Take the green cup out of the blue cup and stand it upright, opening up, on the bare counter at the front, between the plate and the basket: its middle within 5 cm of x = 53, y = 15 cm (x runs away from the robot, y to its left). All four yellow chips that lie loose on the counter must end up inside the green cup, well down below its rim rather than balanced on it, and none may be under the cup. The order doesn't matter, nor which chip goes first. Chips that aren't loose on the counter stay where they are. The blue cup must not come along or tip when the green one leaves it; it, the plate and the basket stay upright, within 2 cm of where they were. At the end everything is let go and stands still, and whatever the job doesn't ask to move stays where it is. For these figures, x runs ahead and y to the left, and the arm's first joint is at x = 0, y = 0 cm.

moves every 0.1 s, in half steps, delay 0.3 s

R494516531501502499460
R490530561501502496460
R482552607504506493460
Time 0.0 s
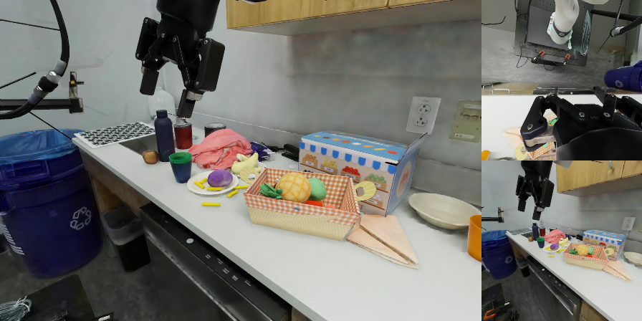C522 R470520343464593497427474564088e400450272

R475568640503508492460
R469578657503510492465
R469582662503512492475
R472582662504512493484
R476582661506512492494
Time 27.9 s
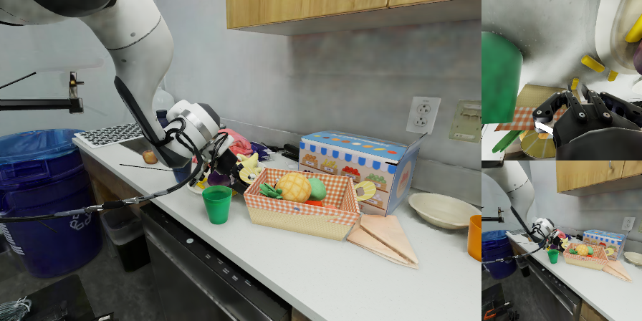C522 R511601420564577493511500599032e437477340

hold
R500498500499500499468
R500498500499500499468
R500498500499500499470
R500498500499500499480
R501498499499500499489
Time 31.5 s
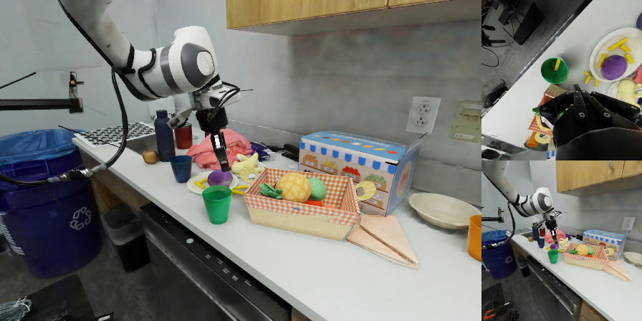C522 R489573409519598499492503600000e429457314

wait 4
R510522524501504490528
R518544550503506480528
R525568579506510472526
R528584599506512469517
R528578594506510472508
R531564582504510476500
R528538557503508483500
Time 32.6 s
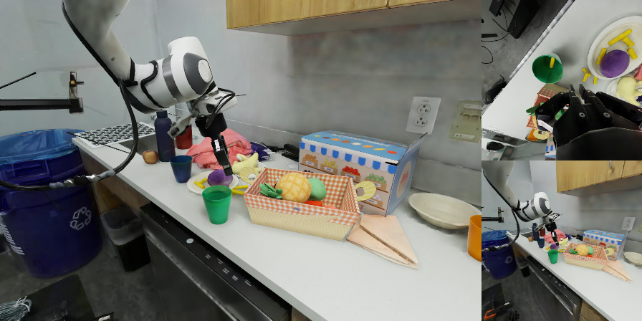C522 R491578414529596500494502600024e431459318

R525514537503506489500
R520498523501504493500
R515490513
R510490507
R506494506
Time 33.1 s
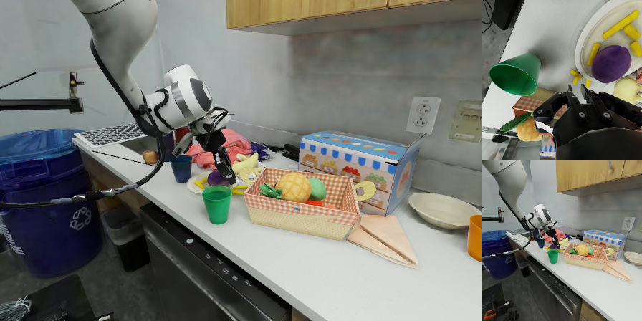C522 R493589425539592500498501600028e435467330

R503496503
hold
hold
hold
hold
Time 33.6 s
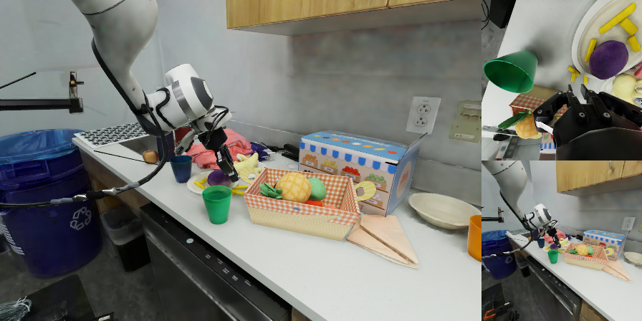C522 R495588426541591501499500600028e435468330

hold
hold
hold
hold
R511520500
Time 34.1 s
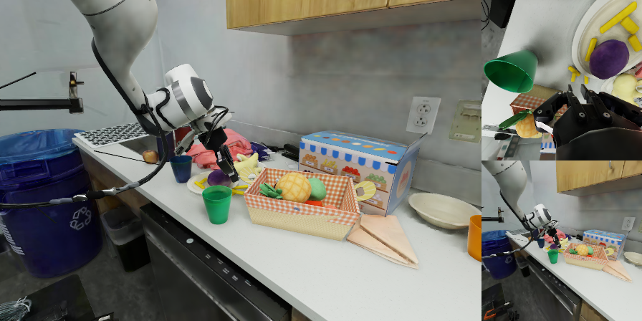C522 R495588426541591500499500600028e435468331

R520536500
R524542502
R524546504
R520542509
R517536511
R511526511506498503500
R510522510506498503500
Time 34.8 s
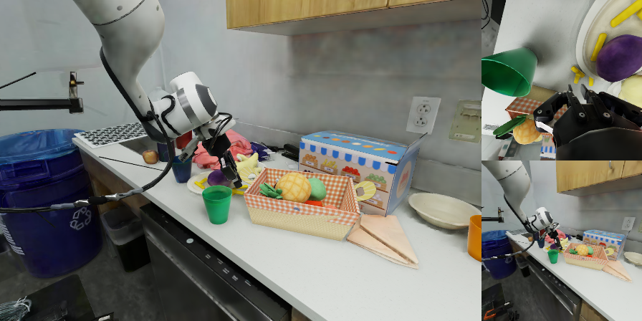C522 R498594424541591498500503600028e436471333

R510518510506498503500
R511518509
R511520509
R511520509
R508516509
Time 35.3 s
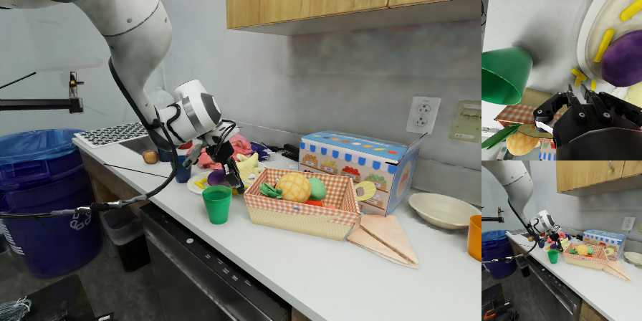C522 R500598425541591498500503600028e438473335

R507512507
R504506507
R504502507
R503502506
R503502506
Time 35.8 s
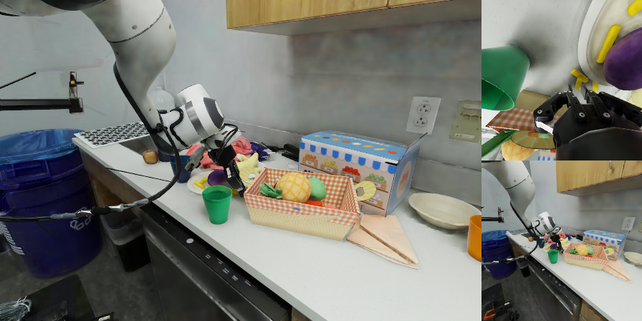C522 R501601425541591498500503600028e439475337

R501502504
hold
hold
R496500499
R496500499
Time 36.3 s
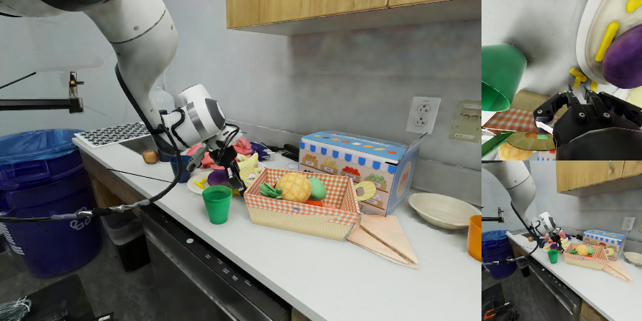C522 R502601426541591500499501600028e440475337

R494500497
R494500497
R496500496
R497500497
hold
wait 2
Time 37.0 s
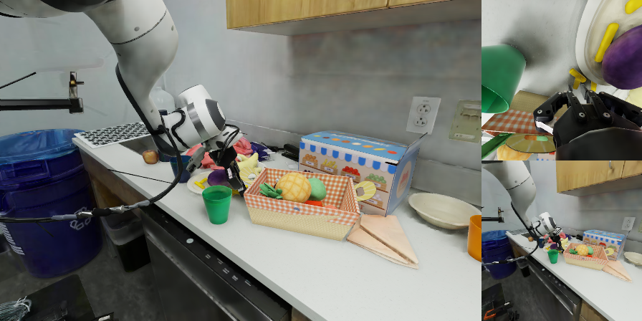C522 R502602426540592500499500600028e440475337

R500498497500500500472
R501496499500500500472
R501496499500500500474
R501496499500500500484
R501496499500500500488
R501496499500500500488
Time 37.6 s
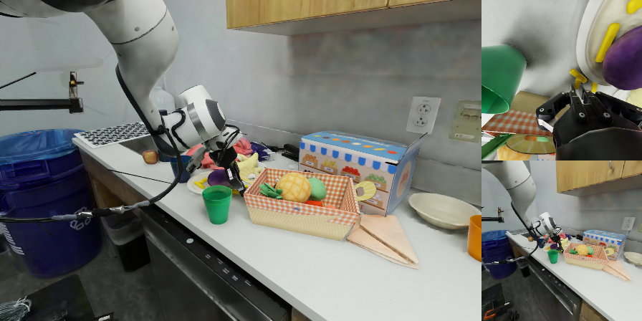C522 R502602426540592500499500600014e440475336

R494470500500500500488
R489446500
R473408487500494503490
R463382469497492506490
R450376429494490511490
R441378398493490513490
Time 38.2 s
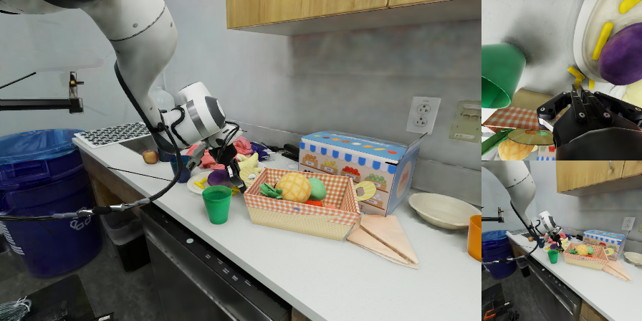C522 R501598427541591502499499600012e439473334

R439406367493488513490
R437430345493488513490
R442466347494490514490
R446490360497490514490
R457512396500492511490
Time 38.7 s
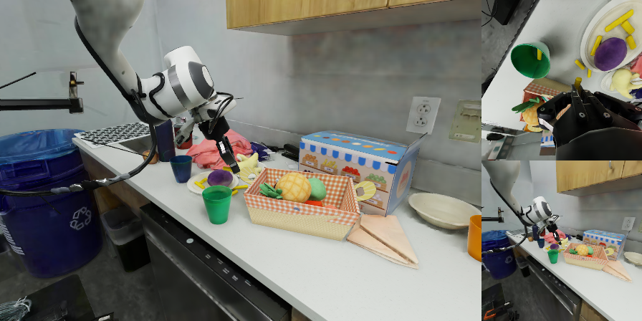C522 R495578417538593504492499600012e432461320

R467526426501492510490
R478522460501496507490
R487512482501498507490
R496502496
R501496501
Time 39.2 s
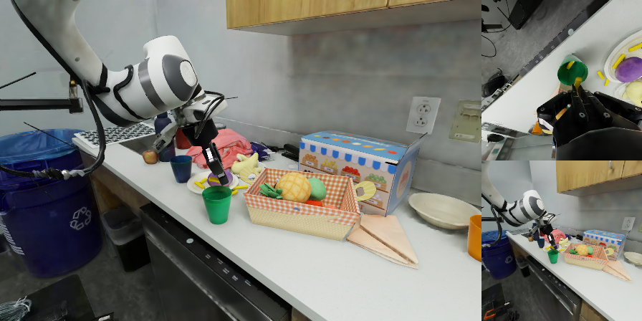C522 R488577396533594504486501599012e423452306

R503494503
R503496503
R503496503
R503498503
hold
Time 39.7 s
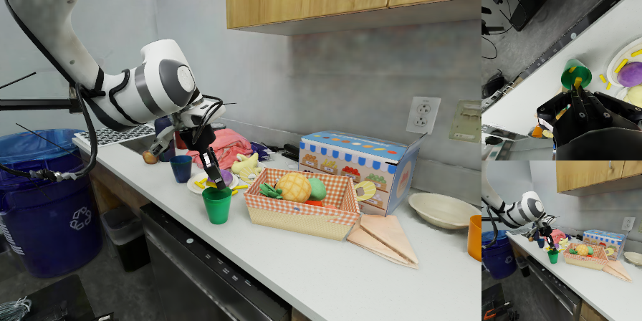C522 R487578394532595504485501599012e423452305

hold
hold
hold
hold
R497518503
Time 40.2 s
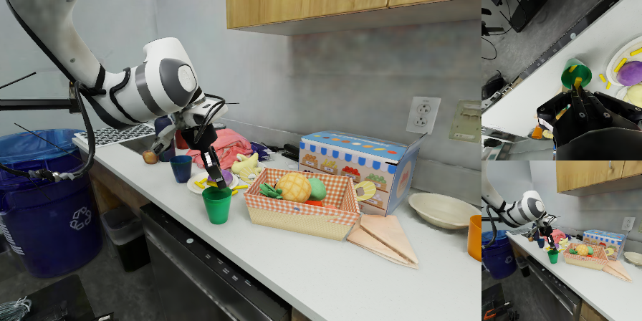C522 R487578394530595504485500599012e423452305

R497536503
R497552503
R499566501
R500568500
R503564500
R501548501
R501532501
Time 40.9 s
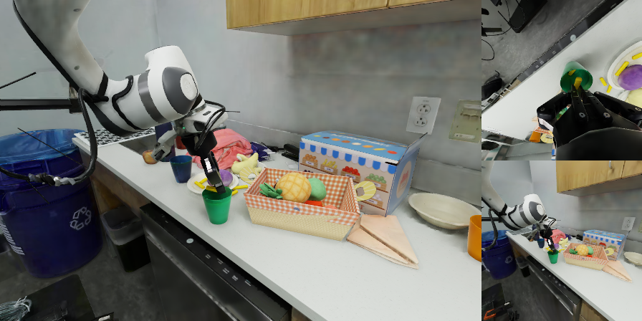C522 R486583395529596505484500599012e424453307

R503518503501502496514
R503508503501502496509
R503506503501504496509
R501506501
R501480501
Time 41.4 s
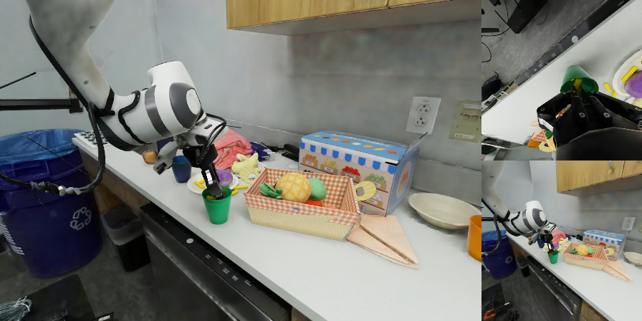C522 R486589394529596505484500599015e427455310

R501454501
R501418504500500500500
R501390504497500503500
R505374528496496507500
R510370555494492511500
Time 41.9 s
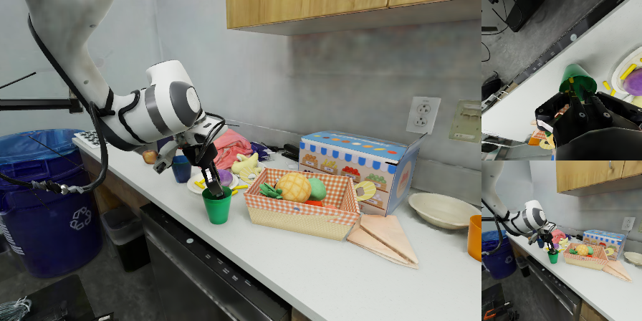C522 R487587395531595506485499599020e427455310

R519402593494488514511
R527438625493488516511
R536494645493488518510
R541538659491488520500
R546580654491488523500
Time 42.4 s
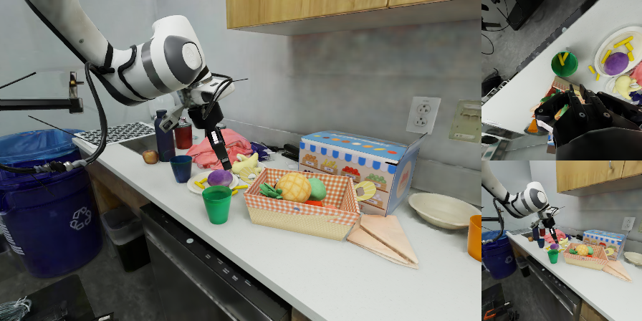C522 R491566404529595506483499599026e423453307

R547604647491488523500
R539614619494488523500
R532612595494490520500
R519594565496490518500
R510572544497492517500
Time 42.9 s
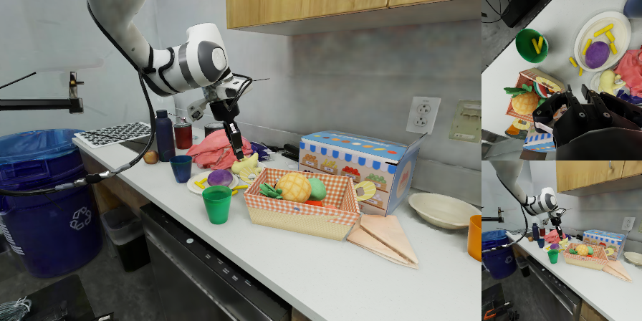C522 R499572428523597505478500598032e435464324

R501540527497494514500
R497514517498496513500
R494498511499496510500
R490492507499496510500
R489494503499496510500
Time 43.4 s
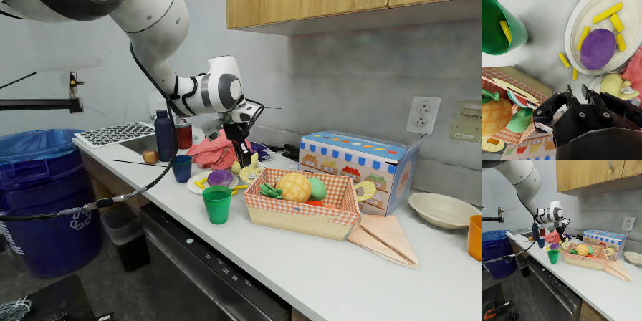C522 R504588437518598504475501597032e443477336

R487496501499496510500
R489498503500498508500
R494500503500498506500
hold
hold
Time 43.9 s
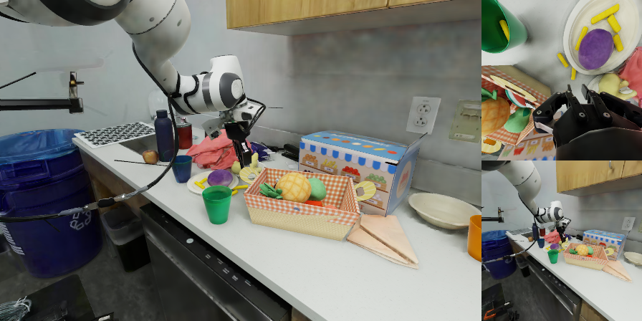C522 R503588438516599503473501596032e444478336

hold
hold
hold
hold
hold
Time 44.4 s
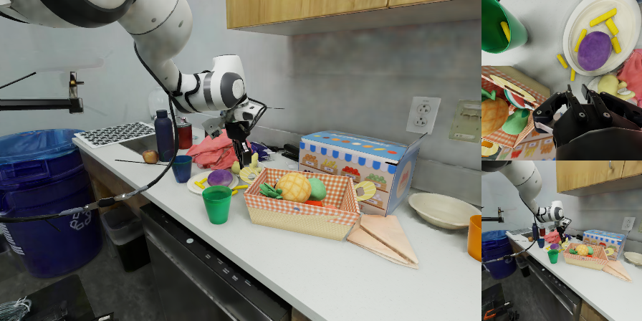C522 R503588438513599503473500596032e445478337

R504522499500502500500
R507540499500504500500
R508546500
R511548503
R514542506503506497500
R516536507504506496500
R514526509504504496500
R513520507504504496500
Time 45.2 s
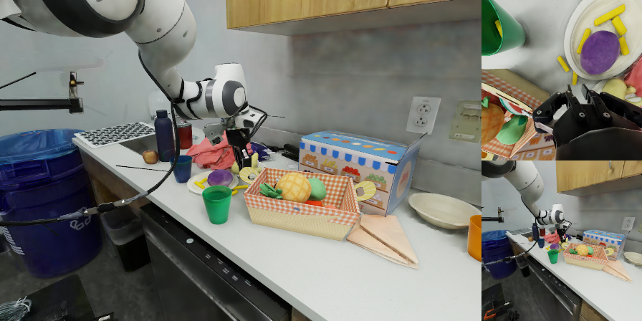C522 R502594437512599502473501596032e446481338

R513518507503504494500
R511518506503504494500
R511520506503504494500
R511522506503504494500
R511516506503504494500
